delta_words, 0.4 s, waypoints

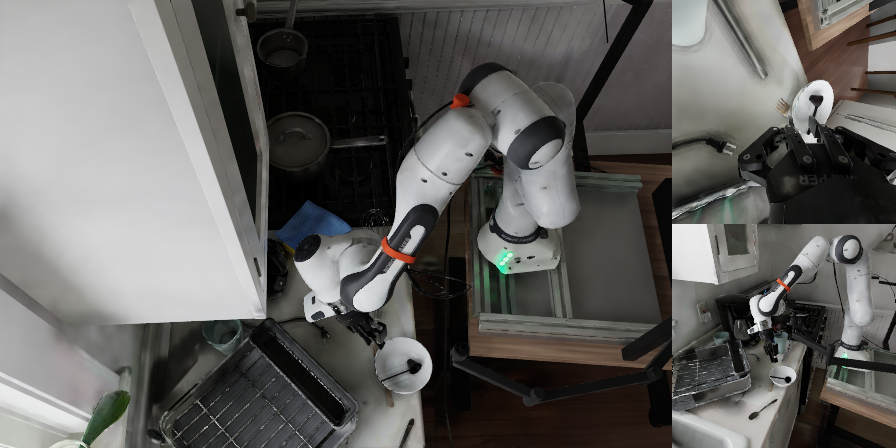R 85 1340 405, 43 85 -30, 72 -52 -46, 32. Camera 1418, 0 88 47, 100 0 0

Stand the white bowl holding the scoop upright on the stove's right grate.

R right 15 down 41 near 9 tipaway 1 ccw 1 tipright 2 close 1
